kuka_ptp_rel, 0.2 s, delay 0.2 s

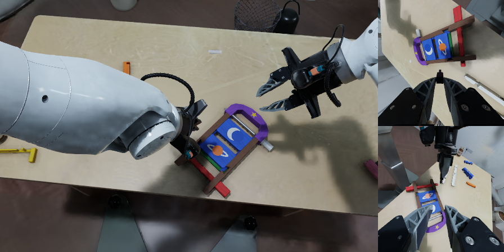R joints 12 -54 -37 -50 62 -41 78, 505 -178 219, -15 66 -74, 81 51 29, 24. L joints -41 -91 61 -107 -53 12 -6, 449 -21 148, 41 -25 -88, -58 67 -46, 13. Camera 181 -62 745, 41 7 -91, 17 -99 0

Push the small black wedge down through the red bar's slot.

R: PTP_REL {A1 0.06, A2 0.04, A3 -0.03, A4 -0.08, A5 -0.01, A6 0.03, A7 -0.02}
R: GRIP(24.4)
L: PTP_REL {A1 7.08, A2 -2.99, A3 0.51, A4 12.66, A5 -3.59, A6 -2.31, A7 -16.26}
L: GRIP(0.0)
